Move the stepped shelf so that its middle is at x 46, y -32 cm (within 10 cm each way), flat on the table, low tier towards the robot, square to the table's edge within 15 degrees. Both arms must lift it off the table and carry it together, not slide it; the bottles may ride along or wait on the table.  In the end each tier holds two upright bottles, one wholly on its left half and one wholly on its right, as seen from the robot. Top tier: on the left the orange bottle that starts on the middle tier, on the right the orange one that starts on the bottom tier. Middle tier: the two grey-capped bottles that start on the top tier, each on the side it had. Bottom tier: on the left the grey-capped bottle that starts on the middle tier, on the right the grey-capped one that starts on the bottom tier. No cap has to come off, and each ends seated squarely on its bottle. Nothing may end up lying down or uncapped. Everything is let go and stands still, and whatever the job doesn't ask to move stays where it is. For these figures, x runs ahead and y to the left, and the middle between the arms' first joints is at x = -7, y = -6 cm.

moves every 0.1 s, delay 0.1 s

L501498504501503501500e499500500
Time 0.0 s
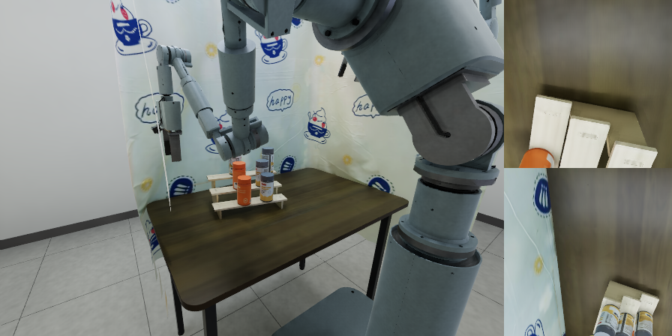C517 R611478521481595524547530417088e646362428 L433548433499600501448499585087e484532399

L505494517503512502500e497500500
L510489532504524505500e493500499
L519486543505535507500e491500499
L530485549504543508500e489500498
L543487549503547509500e487500498
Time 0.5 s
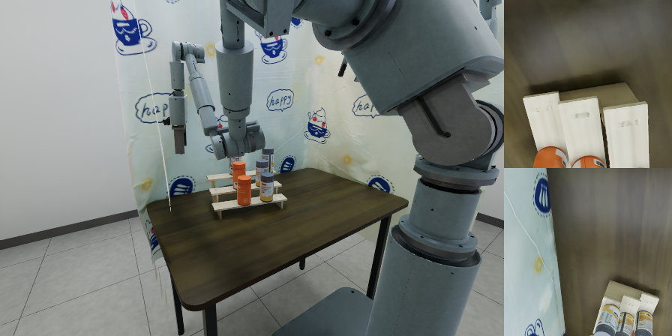C517 R611478521481595524547530417088e646362428 L439543449493599509490490599087e480532399

L555492544502550509500e488500497
L564500534499551507500e489500498
L568506522497550506500e489500498
L565511511496545505500e491500498
L557514501496537504500e494500498
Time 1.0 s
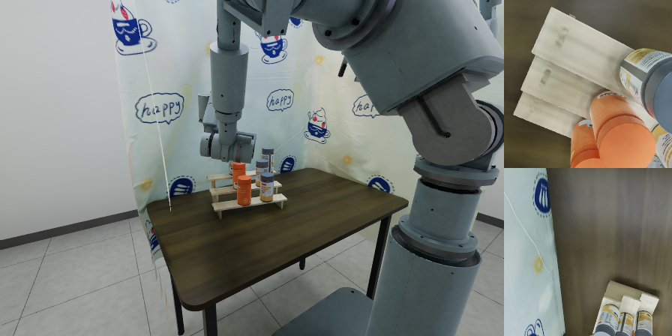C517 R611478521481595524547530417088e646362428 L474543468493598517581496558087e473531398

L544512496496528503500e496501498
L526508495497516501500e498500500
L510502498499505500500e500500500
L504500499
L503500500
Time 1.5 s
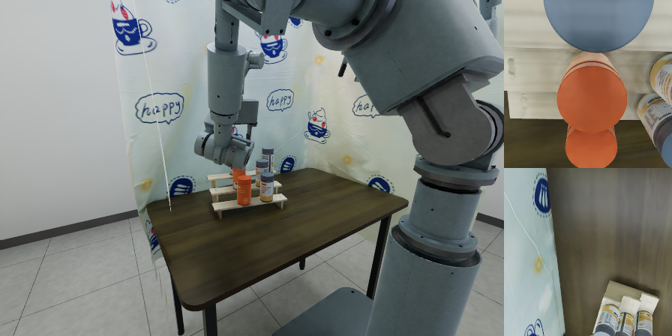C517 R611478521481595524547530417088e646362428 L485547467494599514594501534087e471531397

L503499500
L503499500
L502500500
hold
L502505498500500500480
L502511497500500500480
L503513495500501500495
L502513493
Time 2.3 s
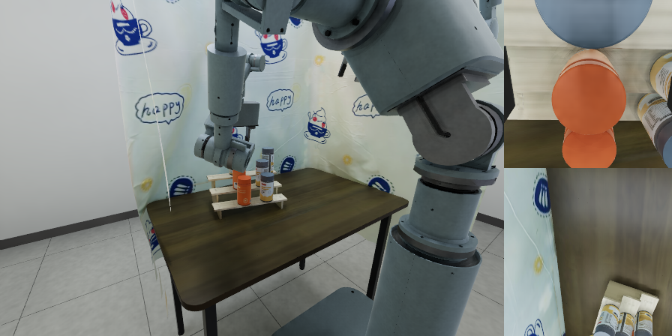C517 R611478521481595524547530417088e646362428 L486550466494599514594501534069e471533395

L501508496
L502507495
L503510493
L502507495
L501507496
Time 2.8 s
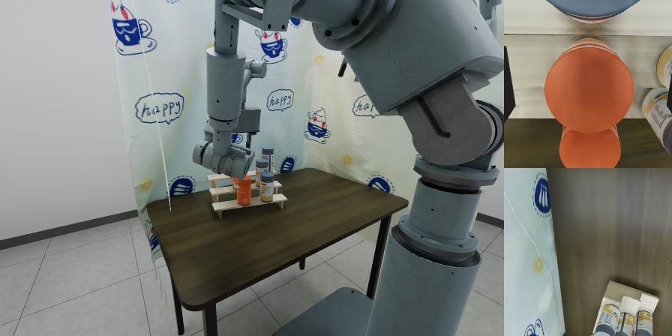C517 R611478521481595524547530417088e646362428 L487555463494599514594501533069e471536391

L502510494500501499500
L502512493
L502513494
L502508496
L501508498
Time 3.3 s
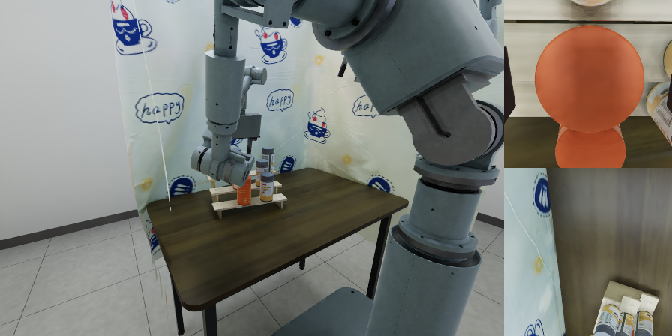C517 R611478521481595524547530417088e646362428 L488560460495599514595500533069e471539386

L500510500
L500508499
L500507499
L500509500
L500509499
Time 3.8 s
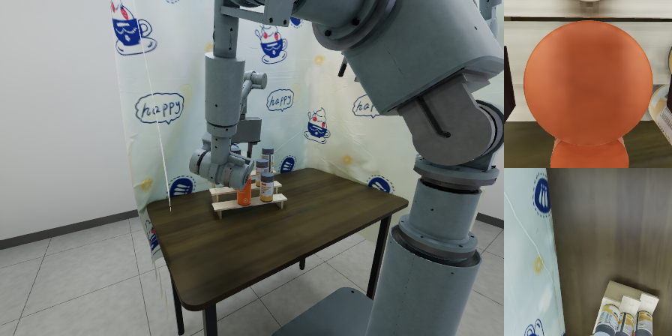C517 R611478521481595524547530417088e646362428 L488564460495599515595500533069e471540384

L500505499
L500505500
L500506500
L500506499
L501506500
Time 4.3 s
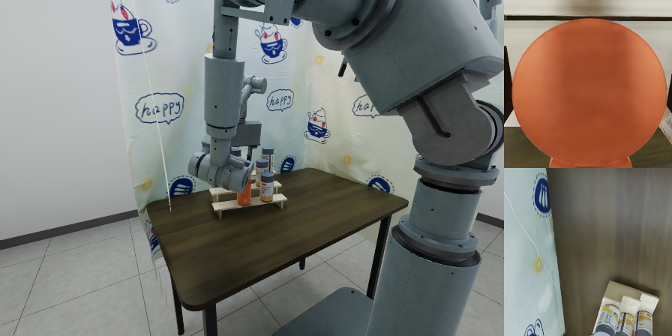C517 R611478521481595524547530417088e646362428 L488567460495599515595500533069e471541382

L501505500
L500504499
L500504500
L500503500
L500501500500500500473
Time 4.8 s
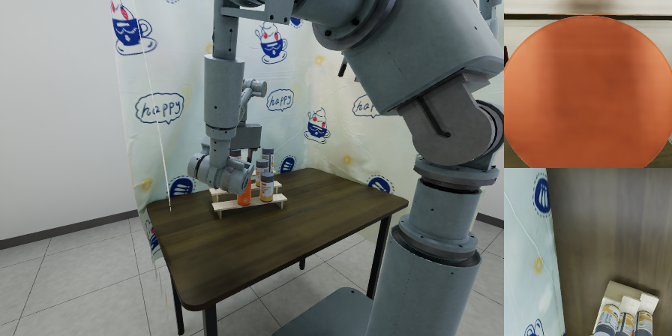C517 R611478521481595524547530417088e646362428 L488569460495599515595500533069e471542381

L500500500500500500473
L500501500500500500490
L500500500500500500492
L500500500500500500492
L500501500500500500492
L500497500
L500493500
